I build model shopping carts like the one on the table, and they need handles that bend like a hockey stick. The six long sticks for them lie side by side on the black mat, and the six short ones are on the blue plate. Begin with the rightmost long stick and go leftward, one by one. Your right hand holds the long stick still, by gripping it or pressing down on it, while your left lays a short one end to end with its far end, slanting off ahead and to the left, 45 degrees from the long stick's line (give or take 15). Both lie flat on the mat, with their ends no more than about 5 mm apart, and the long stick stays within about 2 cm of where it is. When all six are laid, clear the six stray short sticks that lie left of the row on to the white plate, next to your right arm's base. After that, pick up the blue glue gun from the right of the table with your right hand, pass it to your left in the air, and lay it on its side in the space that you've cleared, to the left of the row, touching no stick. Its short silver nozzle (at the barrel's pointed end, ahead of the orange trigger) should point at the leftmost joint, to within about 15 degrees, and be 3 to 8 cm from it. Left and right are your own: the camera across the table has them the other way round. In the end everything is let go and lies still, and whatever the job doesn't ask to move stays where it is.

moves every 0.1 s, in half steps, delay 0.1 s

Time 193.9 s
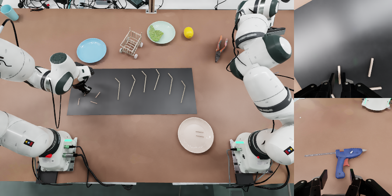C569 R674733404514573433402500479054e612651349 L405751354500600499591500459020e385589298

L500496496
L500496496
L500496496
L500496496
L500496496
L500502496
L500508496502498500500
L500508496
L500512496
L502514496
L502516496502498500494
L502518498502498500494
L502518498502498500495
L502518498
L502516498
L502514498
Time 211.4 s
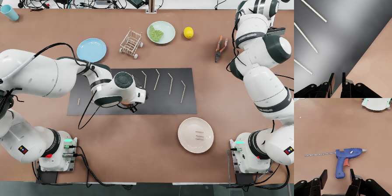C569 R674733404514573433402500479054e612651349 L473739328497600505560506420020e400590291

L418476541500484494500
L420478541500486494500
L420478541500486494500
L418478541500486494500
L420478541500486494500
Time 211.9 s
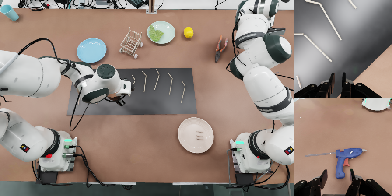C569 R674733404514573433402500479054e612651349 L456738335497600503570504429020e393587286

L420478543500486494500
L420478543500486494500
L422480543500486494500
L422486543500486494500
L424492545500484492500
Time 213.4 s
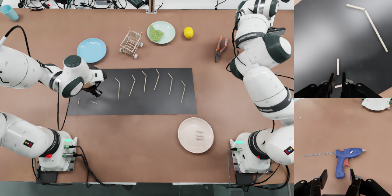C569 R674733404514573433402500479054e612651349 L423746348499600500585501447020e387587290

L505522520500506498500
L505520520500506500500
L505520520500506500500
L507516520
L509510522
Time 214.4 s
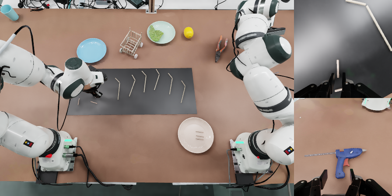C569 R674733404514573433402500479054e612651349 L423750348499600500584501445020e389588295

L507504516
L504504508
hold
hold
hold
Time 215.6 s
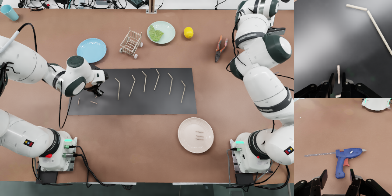C569 R674733404514573433402500479054e612651349 L424751351500600500583500445020e390589298

L498498498
L498502498
L498506498
L498512500
L498514498
L498518498
L500520496500498500494
L500522496500498500494
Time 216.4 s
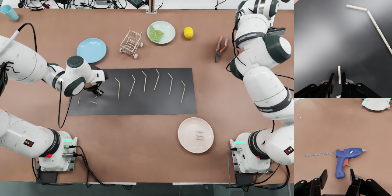C569 R674733404514573433402500479054e612651349 L424751351500600501583501444020e390589298

L502520496498498500495
L502520494
L504516496
L504514498
L504514498
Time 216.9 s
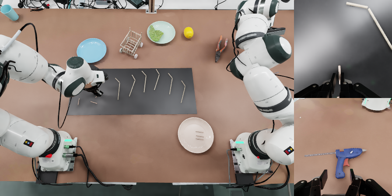C569 R674733404514573433402500479054e612651349 L423752351500600501582501443015e390590299

L504514498
L504512498
L504510500
L504506502
L504502504
L504498504
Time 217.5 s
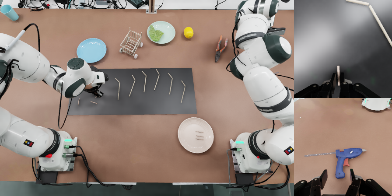C569 R674733404514573433402500479054e612651349 L424754350500600500583500444015e391590301

L502498504
hold
hold
hold
hold
L500500498500500500485
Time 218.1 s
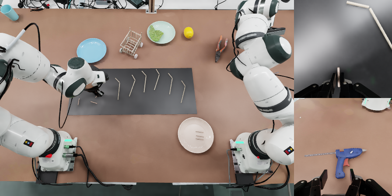C569 R674733404514573433402500479054e612651349 L424754351500600500583500444015e391591302

L500500498500500500485
L500500498500500500486
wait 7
L500472498
L500446498
L504418496
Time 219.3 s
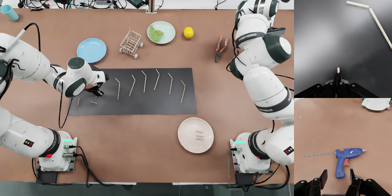C569 R674733404514573433402500479054e612651349 L424754351500600500583500444003e391590300

L508392496
L524388489502506498496
L539392478504510498496
L561418468502516496496
L576444457502520496496
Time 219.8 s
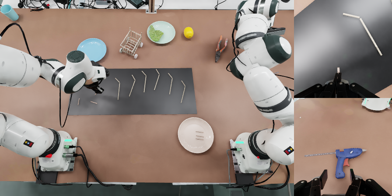C569 R674733404514573433402500479054e612651349 L428741350498600500583501444003e387587287

L584466453500524496496
L588480452498524498496
L590484454498522498496
L594488458498520498496
L596492458496520498496
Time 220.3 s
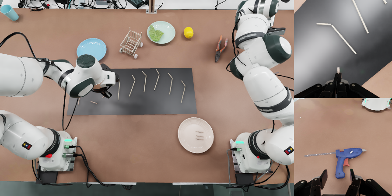C569 R674733404514573433402500479054e612651349 L442736343499600502574502432003e387586281

L596496458496520498496
L598500458494520498496
L598502458494520500496
L598502460494520500496
L597502460496520500496
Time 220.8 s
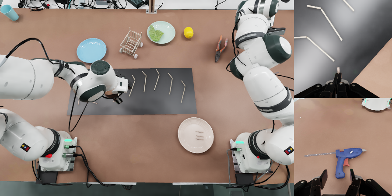C569 R674733404514573433402500479054e612651349 L458735335500600502564501423003e391587283

L597502462496520500496
L597502460496520502496
L597502460496522502496
L597500460496522502496
L598502460496522502496
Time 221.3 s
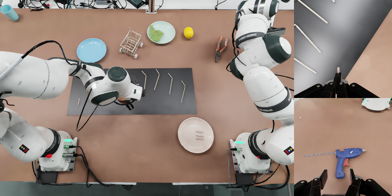C569 R674733404514573433402500479054e612651349 L474735328501600502553501415003e397589288

L597502460496522502496
L598502460496520502496
L598502460496520500496
L598502458496522500496
L598500458496522502496
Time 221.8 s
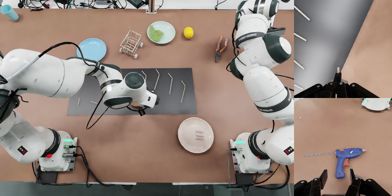C569 R674733404514573433402500479054e612651349 L491735321501600502542501409003e405592293

L598500458498522502496
L598500458498522502496
L600500458498522502496
L598502458496522502496
L600500458496520502496
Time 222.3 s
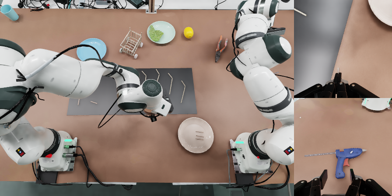C569 R674733404514573433402500479054e612651349 L507735314501600502528501404003e413597297

L600500458496520502496
L600500456496522502496
L600500456498524502496
L602500456498524502496
L602500456496524502496
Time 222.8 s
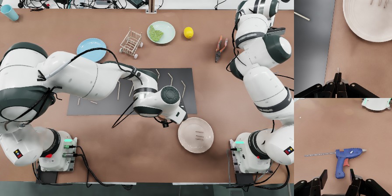C569 R674733404514573433402500479054e612651349 L523735307501600502517502401003e423604300

L602500456496526502496
L602500456496526502496
L602500456496528502496
L602500454496528502496
L602500454496528502496
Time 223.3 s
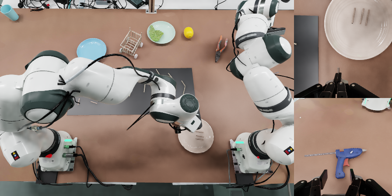C569 R674733404514573433402500479054e612651349 L539735300501600502505502400003e433613301

L602502454496528500496
L602508456496528500496
L596512458496526502496
L577512467496522502496
L561522474496516502496
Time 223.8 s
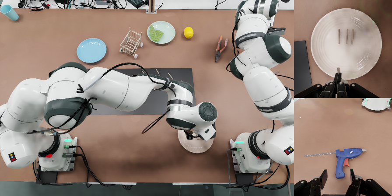C569 R674733404514573433402500479054e612651349 L554737293501600502492502400003e443624299

L547526482496512500496
L539526486496510500496
L533522487496510500496
L526512487498510502496
L520508487498510502496
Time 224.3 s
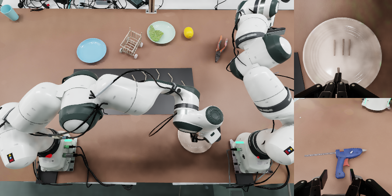C569 R674733404514573433402500479054e612651349 L561743291501600501490501401003e448633298

L514508489498508502496
L512508490498508500496
L510508492498508500496
L510508492498508500496
L512508492498508500496
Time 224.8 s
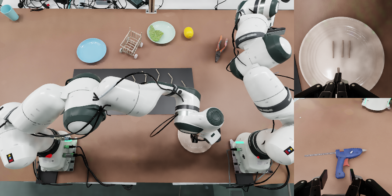C569 R674733404514573433402500479054e612651349 L561746291500600501490501401003e450635297

L514504489498508498496
L514500489498508498496
L516496489498508498496
L516494489498508498496
L516492489498508498496
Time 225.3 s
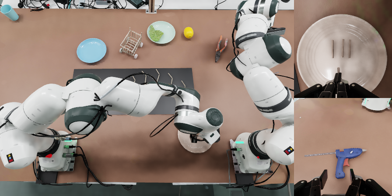C569 R674733404514573433402500479054e612651349 L561747291499600501490501401003e450636297

L516494489498508498496
L512494490498508498496
L508498492498506498496
L502500496
hold
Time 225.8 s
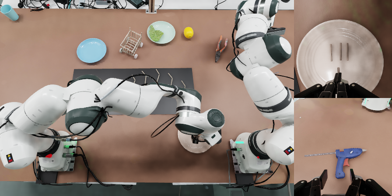C569 R674733404514573433402500479054e612651349 L563747290500600501486501401003e451637296

hold
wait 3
L500508496
L500518498
L500524498
L498528498
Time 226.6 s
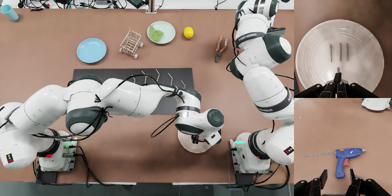C569 R674733404514573433402500479054e612651349 L563748290500600501486501401003e451638297

L500524498
L500520498
L500512498
L502506500
L502502500500500500514
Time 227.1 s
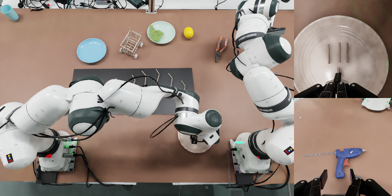C569 R674733404514573433402500479054e612651349 L563752290500600500486500401003e452639297

L502502500500500500512
L502502500500500500512
hold
hold
hold
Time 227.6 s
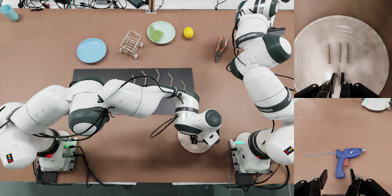C569 R674733404514573433402500479054e612651349 L563752290500600500486500401015e452639297

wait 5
L498458500
L494416502
L460398512500492502500
L421390519500484506500
L387418526500478508500
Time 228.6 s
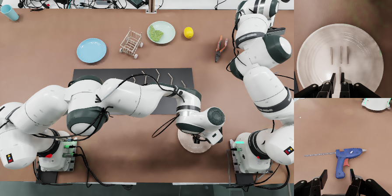C569 R674733404514573433402500479054e612651349 L565745290502600499487500401015e450637297

L361450532500472510500
L355476530500470508500
L357488526500468506500
L357492522500466506500
L361490520500466506500
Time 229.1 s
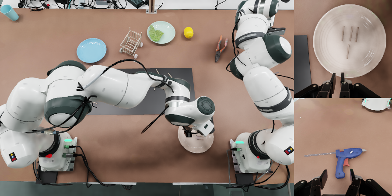C569 R674733404514573433402500479054e612651349 L549738297499600498502498400015e441621300

L363488519500466504500
L363486519502466504500
L367484519502468504500
L365484519502468504500
L365484521502468504500
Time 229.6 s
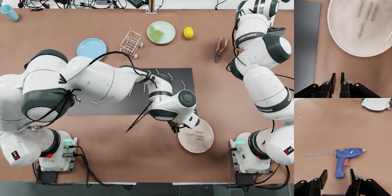C569 R674733404514573433402500479054e612651349 L532738301497600496519497402015e431611302

L367486521502468504500
L365486521502466504500
L365488521504466504500
L367488521504466504500
L365488521504466504500
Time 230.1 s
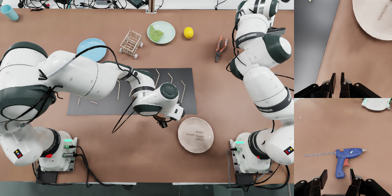C569 R674733404514573433402500479054e612651349 L513738307495600494537496407015e420602300

L365486521504466504500
L367488521504466504500
L367488523506466504500
L365488523506466504500
L369488521506466504500
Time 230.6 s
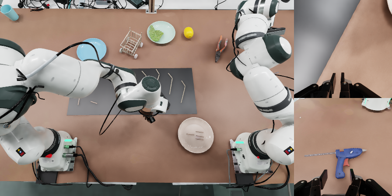C569 R674733404514573433402500479054e612651349 L497737311495599491552495414015e411596297

L367488523506466504505
L365490525506466504505
L367490525506468506505
L365492527506468506500
L365492527506468506500
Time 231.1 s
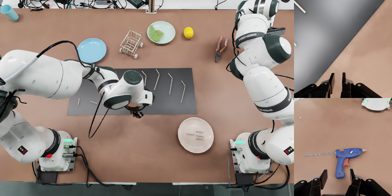C569 R674733404514573433402500479054e612651349 L480737316494599489567496426020e402591291

L367492527506470504500
L367492527506470504500
L365492527506470504500
L367492527506472504500
L367492527506472504500
